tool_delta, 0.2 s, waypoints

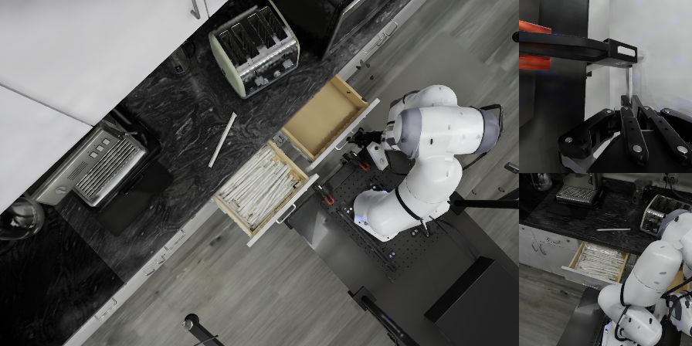R 402 1363 274, -64 76 14, -57 -59 57, 9. Camera 1239, 0 100 9, 100 0 0

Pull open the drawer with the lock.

R501497497500500500491
